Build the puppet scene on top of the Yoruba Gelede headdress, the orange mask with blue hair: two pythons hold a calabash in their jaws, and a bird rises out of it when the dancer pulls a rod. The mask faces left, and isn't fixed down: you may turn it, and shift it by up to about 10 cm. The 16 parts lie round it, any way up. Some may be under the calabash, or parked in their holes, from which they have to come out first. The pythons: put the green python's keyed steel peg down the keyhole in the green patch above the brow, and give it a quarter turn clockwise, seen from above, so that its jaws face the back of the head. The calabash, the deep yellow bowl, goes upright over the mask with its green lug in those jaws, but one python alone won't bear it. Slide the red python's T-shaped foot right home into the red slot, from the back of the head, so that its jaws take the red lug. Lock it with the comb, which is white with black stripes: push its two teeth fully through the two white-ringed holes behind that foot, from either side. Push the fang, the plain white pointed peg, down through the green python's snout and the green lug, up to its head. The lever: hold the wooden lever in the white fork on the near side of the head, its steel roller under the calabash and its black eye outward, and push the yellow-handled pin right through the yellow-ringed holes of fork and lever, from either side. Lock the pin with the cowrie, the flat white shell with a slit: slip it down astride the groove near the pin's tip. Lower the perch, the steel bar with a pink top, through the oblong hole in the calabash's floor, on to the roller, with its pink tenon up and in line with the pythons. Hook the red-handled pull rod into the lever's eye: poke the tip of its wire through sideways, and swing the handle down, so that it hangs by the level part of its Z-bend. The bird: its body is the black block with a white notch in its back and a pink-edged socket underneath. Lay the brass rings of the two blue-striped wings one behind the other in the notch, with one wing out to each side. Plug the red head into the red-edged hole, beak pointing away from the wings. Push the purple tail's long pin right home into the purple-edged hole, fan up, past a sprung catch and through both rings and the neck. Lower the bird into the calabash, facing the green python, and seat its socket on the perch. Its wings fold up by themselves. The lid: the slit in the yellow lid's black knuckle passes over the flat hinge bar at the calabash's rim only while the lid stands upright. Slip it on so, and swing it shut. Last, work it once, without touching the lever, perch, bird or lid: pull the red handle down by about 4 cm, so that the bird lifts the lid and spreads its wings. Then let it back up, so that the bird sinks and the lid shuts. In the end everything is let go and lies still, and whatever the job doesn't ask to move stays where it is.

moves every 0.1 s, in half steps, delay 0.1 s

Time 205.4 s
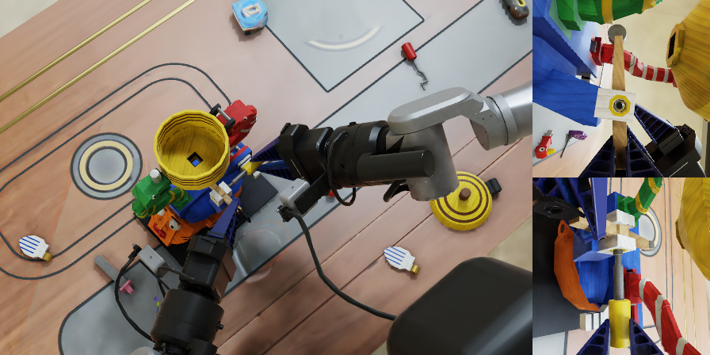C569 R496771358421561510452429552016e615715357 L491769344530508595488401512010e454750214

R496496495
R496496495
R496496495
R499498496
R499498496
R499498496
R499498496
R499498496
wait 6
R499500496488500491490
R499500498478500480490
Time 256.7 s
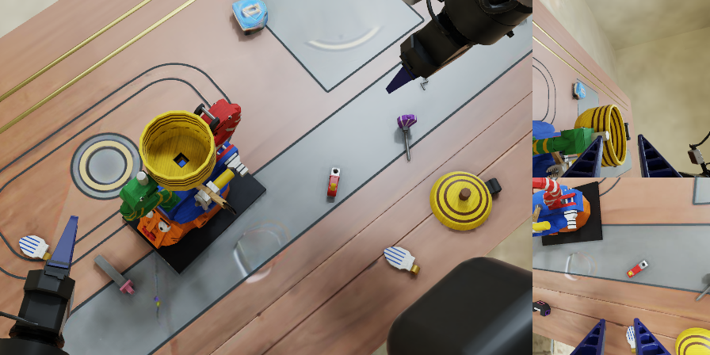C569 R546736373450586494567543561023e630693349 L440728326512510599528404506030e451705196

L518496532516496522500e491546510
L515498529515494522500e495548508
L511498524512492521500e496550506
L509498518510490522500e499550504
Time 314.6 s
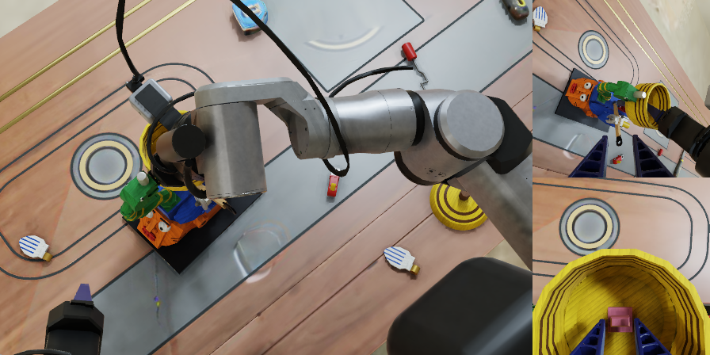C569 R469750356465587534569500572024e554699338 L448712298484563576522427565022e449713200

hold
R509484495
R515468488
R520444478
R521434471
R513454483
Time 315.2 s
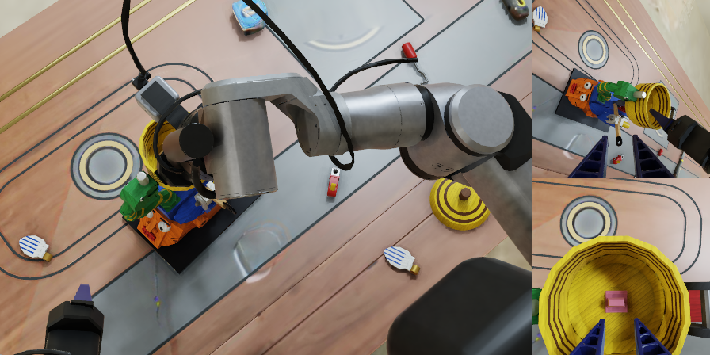C569 R473743353465587534570499572024e555696338 L448712298484563576522427565022e449713200

R502482493
hold
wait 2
R513480508500504500500
R528464518501508502500
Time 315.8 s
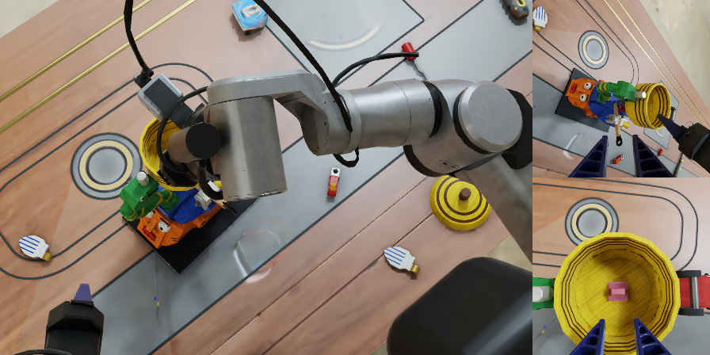C569 R474739352465587535570499572024e557693338 L448712298484563576522427565022e449713200

R543460531501512504500
R553470534501510502500
R553476534502510499500
R553496536502508499505
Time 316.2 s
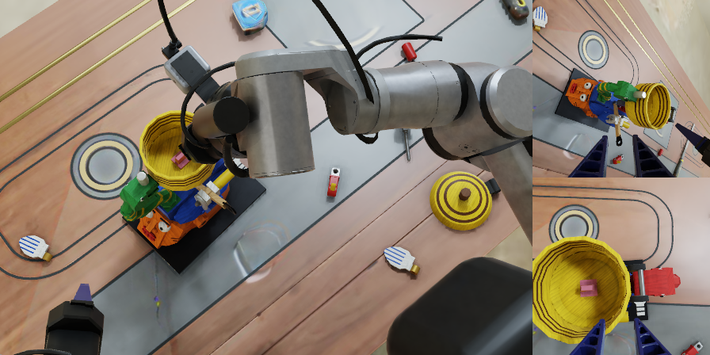C569 R483732358467586538575500566024e563690342 L448712298484563576522427565022e449713200

R556510537501506502505
R561518540500508500500e565496534
R558520536500506500500e563492528
R557520541502506499500
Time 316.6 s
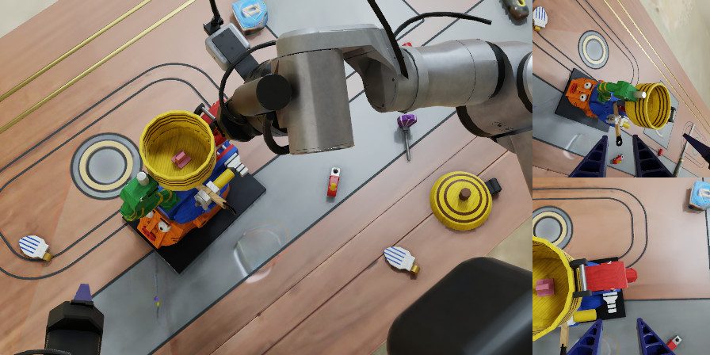C569 R495733366468586540579500562028e574690348 L448712298484563576522427565022e449713200

R559524538502506499500
R558528536
R556530537500504500500
R556530537500506500500
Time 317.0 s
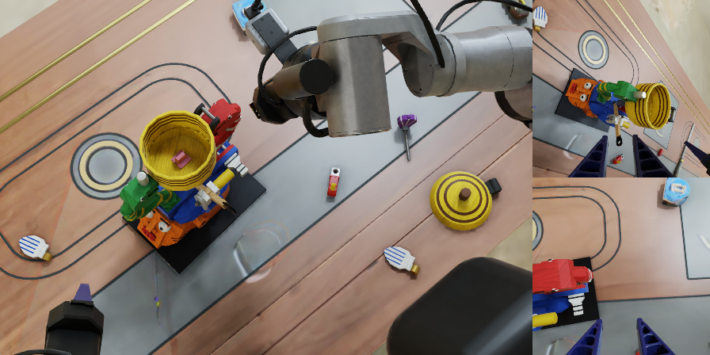C569 R507738374470586542581499559028e586691353 L448712298484563576522427565022e449713200

R556528537e564504511
R556528537501504502500e564502507
R559530538502506499500
R555534535502506499500
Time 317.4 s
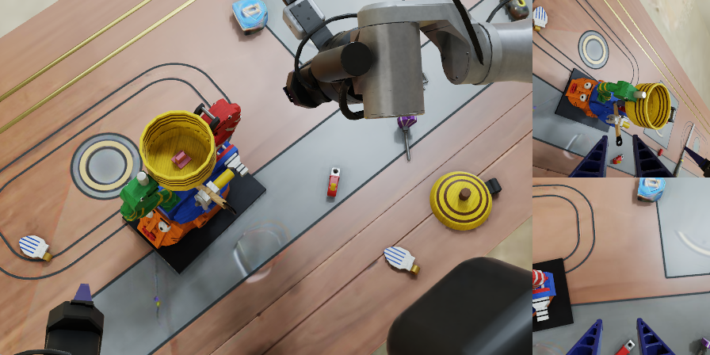C569 R518743382471585543583500556028e599693355 L448712298484563576522427565022e449713200

R555536535
R558536536500504500500
R556536537500506500500
R555536535
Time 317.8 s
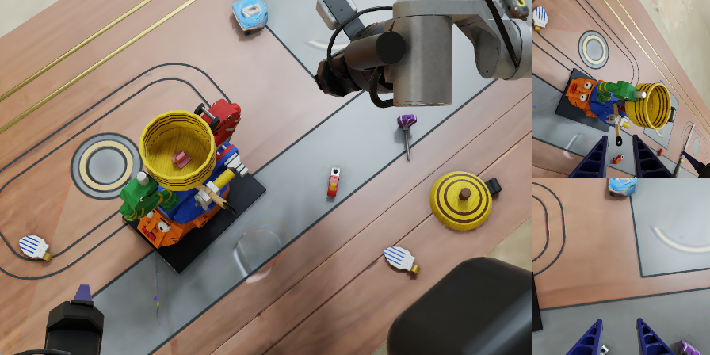C569 R529749389472585545585500553028e610695355 L448712298484563576522427565022e449713200

R555536535499504498500
R555536535500506500500
R555538535500506500500
R557540535502506499500
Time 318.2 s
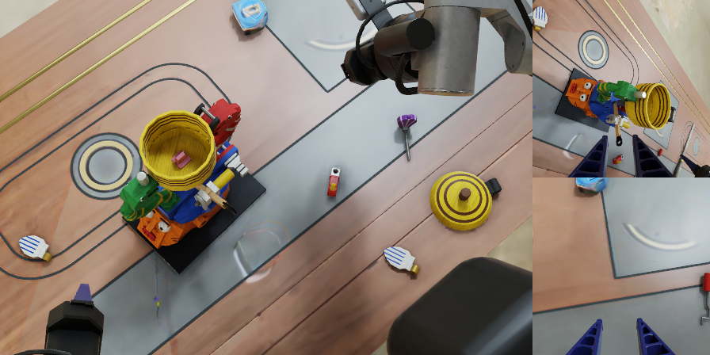C569 R540756396473585546587501550028e619697354 L448712298484563576522427565022e449713200

R555542535502506499500e538518493
R554544531499506498500e535518491
R550542531500506500500
R551540535500506500500
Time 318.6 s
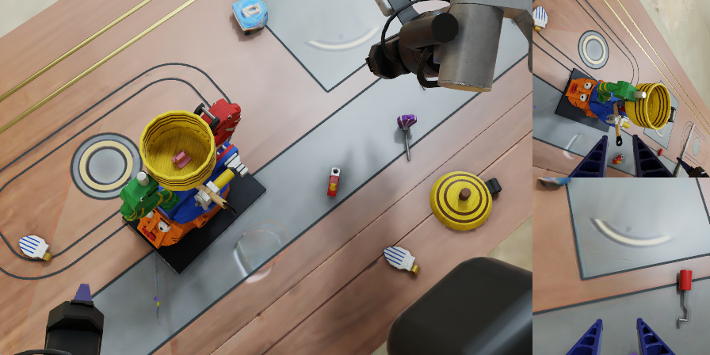C569 R550764403475585547588500547028e627700352 L448712298484563576522427565022e449713200

R555546535500506500500
R555546533500508500500
R549554529502508499500
R542558527502508499500
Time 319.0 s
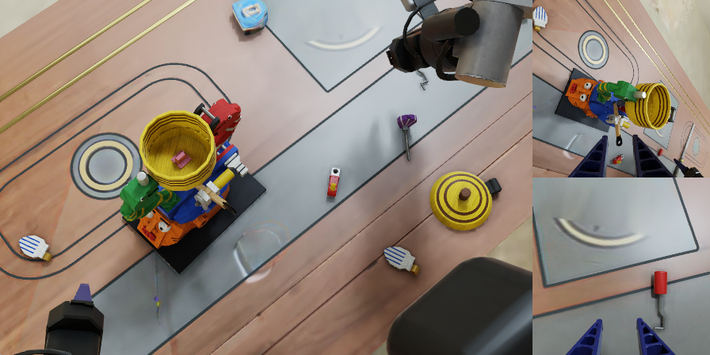C569 R560773410476584549590501543028e632701350 L448712298484563576522427565022e449713200

R537558521499508498500
R526536514
R518532508500504500500
R514532510
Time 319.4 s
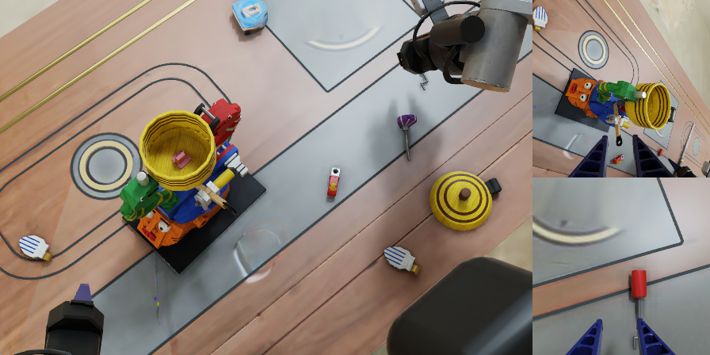C569 R566782414479584550592500539028e634703350 L448712298484563576522427565022e449713200

R515536507500504500500
R511528507
R508524504
R508518504499502498500
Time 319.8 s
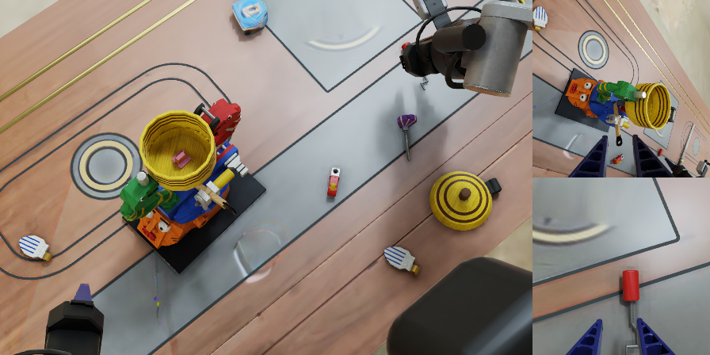C569 R568787415479584551593500537028e634705350 L448712298484563576522427565022e449713200

R507516502
R505516502
R506516504500502500500
R505516502
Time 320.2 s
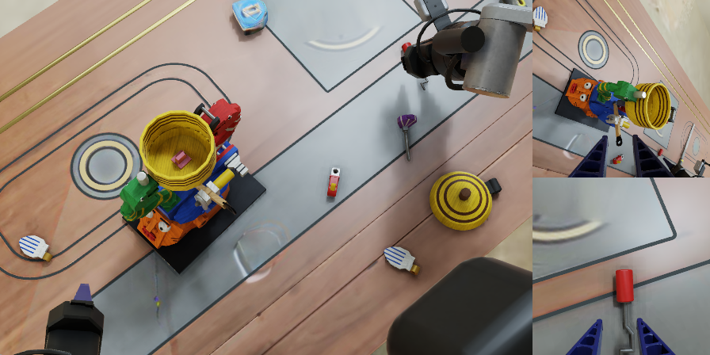C569 R569790416480584551593500536028e634705350 L448712298484563576522427565022e449713200

R504512501
R502506499
hold
hold
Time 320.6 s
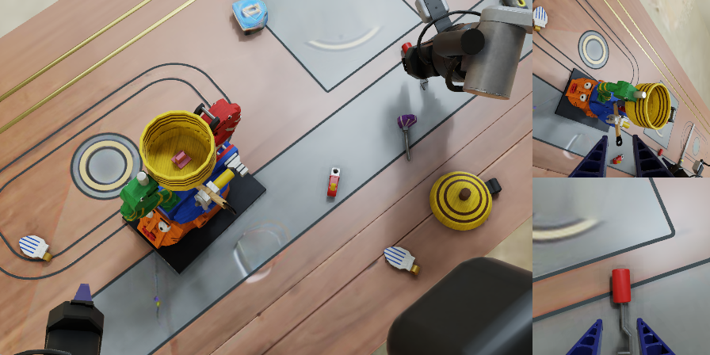C569 R570791416480584551593500536028e633706350 L448712298484563576522427565022e449713200

hold
R500514506
R498526513499500503500
R499530515
R498526513
R498522511
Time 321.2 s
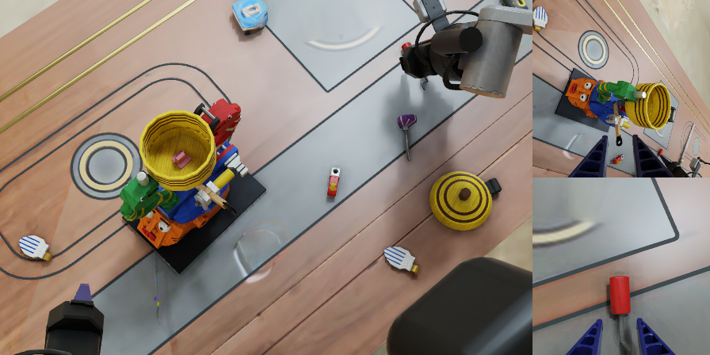C569 R569796419479584551593501536028e632708351 L448712298484563576522427565022e449713200

R499518509500498500500
R500512506
R499512504
R498512507
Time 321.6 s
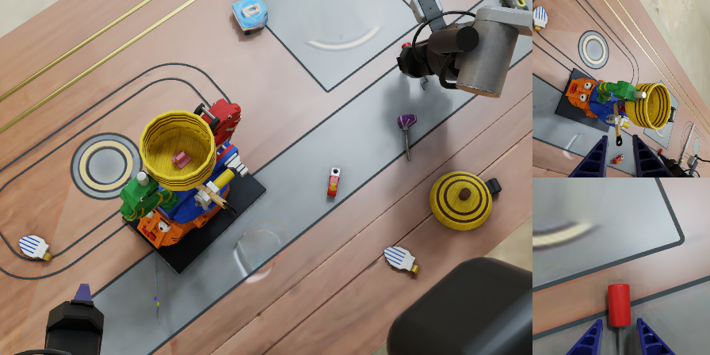C569 R569799421479584551593501536028e631710352 L448712298484563576522427565022e449713200

R498514507
R498512507
R499508503
R501504502500500500472
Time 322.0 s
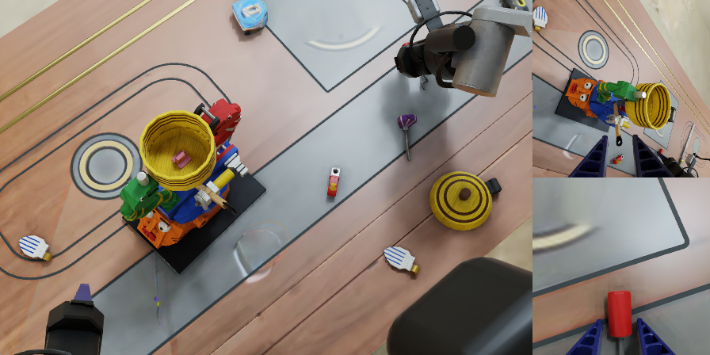C569 R568801422479584551593502536028e629712353 L448712298484563576522427565022e449713200

R500502500500500500472
R500502500500500500484
R499502498500500500485
R499502498500500500485
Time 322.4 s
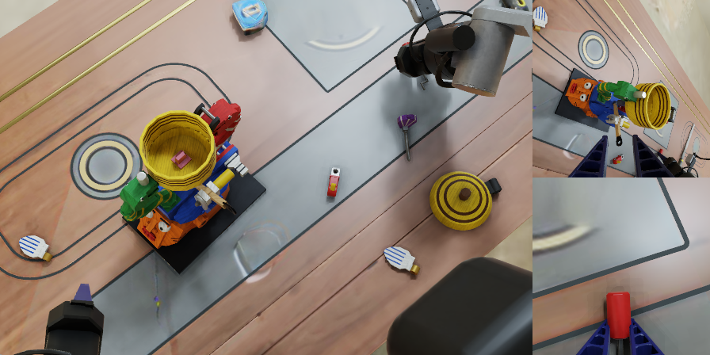C569 R568801422479584551593502536016e629712353 L448712298484563576522427565022e449713200

hold
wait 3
R501486497 L500498500498496494500
R501470497 L498496501496490489500
R499442498502496499490 L496492499493484481500
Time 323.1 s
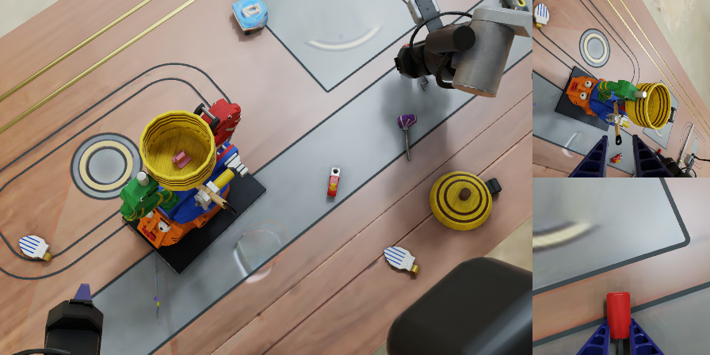C569 R568800421479584550593502536016e630711352 L448712298484564575518427566022e449711200

R496424495504494501490 L497492499491482476500
R497440497 L496492499494486483500
R498446484502488499490 L496496501495488487500e509466495
R499442468502480495490 L498500501494488483500e508468497
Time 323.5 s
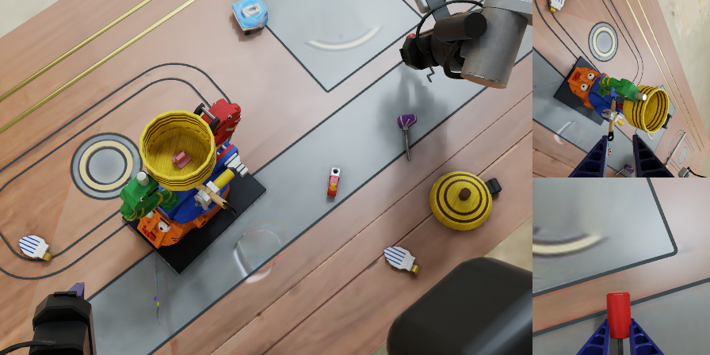C569 R568789419477584550592501540016e633706350 L448711298486570570501429571022e450704200

R499428468505478496490 L494500500493486481500
R494456479504486499490 L496500499496490489500
R499454479504486499490 L497502499494490489500
R499444468503480497490 L497508497493488486500
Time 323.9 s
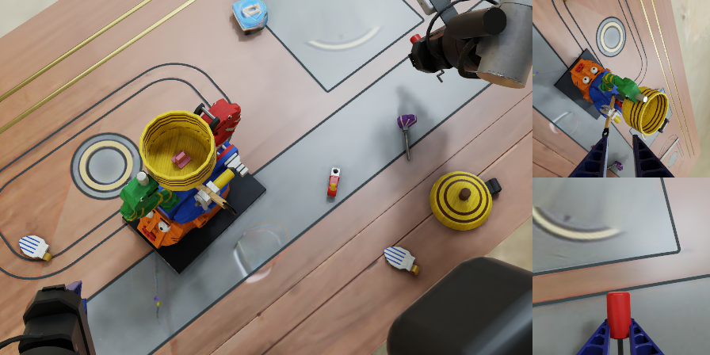C569 R568780413473584548586498552016e637700347 L447712298488574566487433573022e450700201

R498428467505478496490 L496508501493486481500
R496456478504486499490 L498506501496492489500
R487460475504484499490 L496508501498492488500
R481454460505478496490 L496514499494488483500
